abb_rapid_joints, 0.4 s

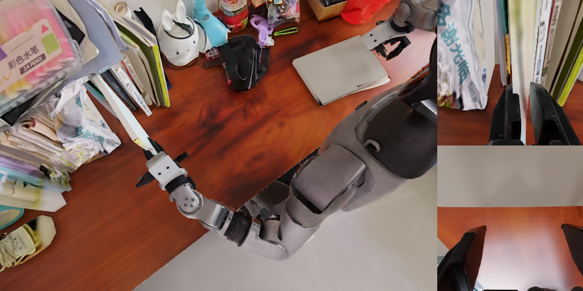R joints -3 -81 16 7 -10 13 66, 170 -386 37, -4 -16 -99, 97 -23 0, 67. L joints 9 28 34 -6 -33 6 -27, 284 334 136, 100 0 -3, 0 -100 2, 10. Camera 34 315 701, 25 -18 -95, -59 -81 0
T_ROB_R: MoveAbsJ [-3.3,-80.9,16.1,7.2,-10.0,12.6,66.4], vmax, fine, tool0;
T_ROB_R: g_MoveTo 67.0;
T_ROB_L: MoveAbsJ [8.6,28.4,34.4,-6.4,-33.3,6.5,-27.1], vmax, fine, tool0;
T_ROB_L: g_MoveTo 9.5;

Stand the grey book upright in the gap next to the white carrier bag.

T_ROB_R: MoveAbsJ [-4.5,-78.6,17.8,8.8,-11.6,12.1,65.4], vmax, fine, tool0;
T_ROB_R: g_MoveTo 66.2;
T_ROB_L: MoveAbsJ [7.4,28.9,33.4,-5.6,-32.4,7.3,-26.1], vmax, fine, tool0;
T_ROB_L: g_MoveTo 0.0;
